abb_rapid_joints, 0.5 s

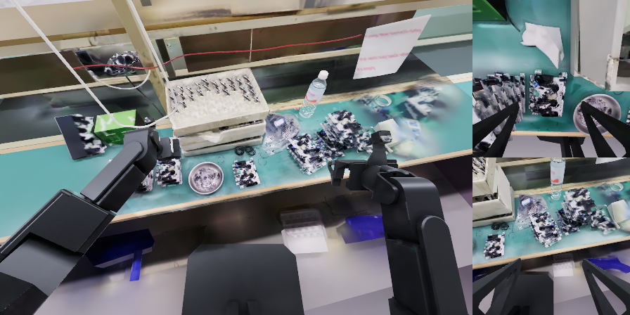R joints 14 13 -9 -122 -16 0 64, 445 -284 209, 70 0 -71, 0 -100 -1, 99. L joints 18 -30 -32 88 35 39 -73, 539 287 100, 26 6 -96, 22 -97 0, 99. Torso joints 12. Base. Camera 219 24 647, 50 1 -87, 0 -100 -1
T_ROB_R: MoveAbsJ [14.4,13.1,-8.9,-121.8,-16.2,0.2,63.7], vmax, fine, tool0;
T_ROB_R: g_MoveTo 99.1;
T_ROB_L: MoveAbsJ [17.6,-29.8,-32.1,88.2,35.0,39.4,-73.3], vmax, fine, tool0;
T_ROB_L: g_MoveTo 99.3;
Set_torso [12.3];
Set_base [0.0,0.0,0.0];

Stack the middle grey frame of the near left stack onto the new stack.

T_ROB_L: MoveAbsJ [18.9,-29.8,-33.6,87.0,37.0,40.2,-72.4], vmax, fine, tool0;
T_ROB_L: g_MoveTo 100.0;
